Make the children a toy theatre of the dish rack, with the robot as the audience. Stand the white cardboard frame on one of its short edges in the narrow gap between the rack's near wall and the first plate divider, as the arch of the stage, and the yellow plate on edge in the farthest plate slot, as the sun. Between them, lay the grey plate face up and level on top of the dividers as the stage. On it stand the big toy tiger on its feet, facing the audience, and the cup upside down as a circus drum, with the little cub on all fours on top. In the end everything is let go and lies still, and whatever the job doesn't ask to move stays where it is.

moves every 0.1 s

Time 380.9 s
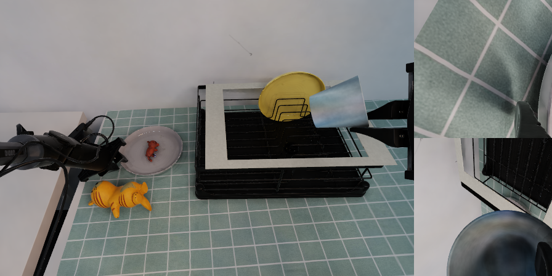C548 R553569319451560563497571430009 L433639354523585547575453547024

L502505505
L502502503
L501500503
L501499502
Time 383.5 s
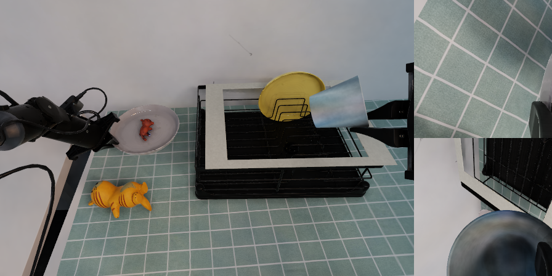C548 R553569319451560563497571430009 L435617356522585548577454545002

L504437496
L507437496
L520452496501501500497
L533467496501502499497
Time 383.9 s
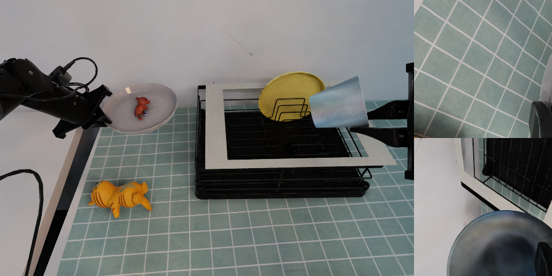C548 R553569319451560563497571430009 L438600356522585548577455545002

L538480496500503499497
L541488497
L541492498501502500497
L542494498502502500497
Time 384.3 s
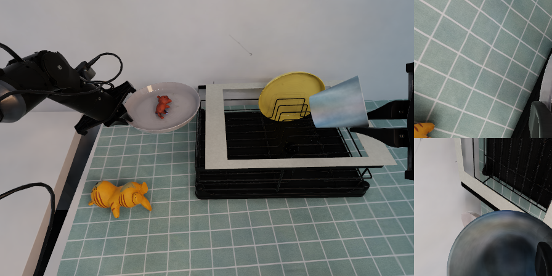C548 R553569319451560563497571430009 L451598355524586545578456543002

L542494500503502500497
L542495502503502499497
L541495503503502499497
L542497504503502499497
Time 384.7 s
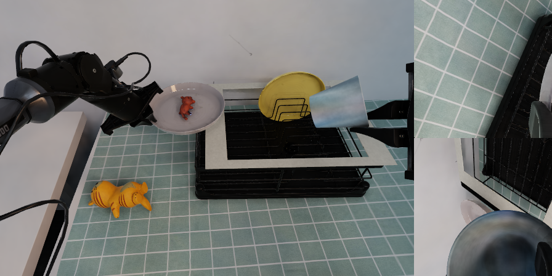C548 R553569319451560563497571430009 L466598354526586545580455540002

L543499504503502499497
L543500504502502499497
L543500504
L543499504502502499497
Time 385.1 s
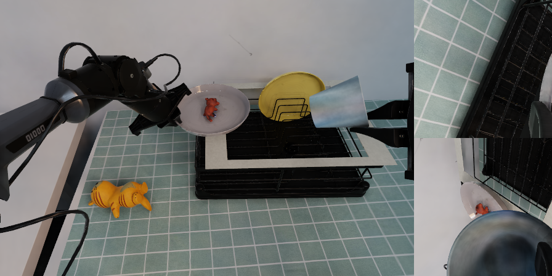C548 R553569319451560563497571430009 L480599353527586544581455538002

L542499503503502499497
L543499503503502499497
L544499503503502499497
L543498503502502499497
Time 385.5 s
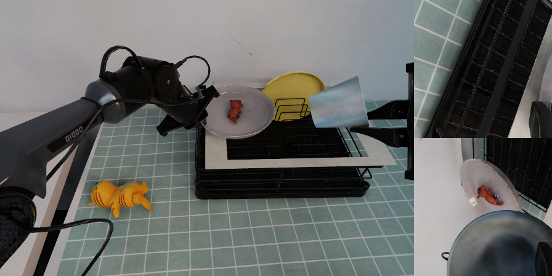C548 R553569319451560563497571430009 L494601353529585544582454535002

L543499503
L543499502501502500497
L541500501
L541501500501502500497
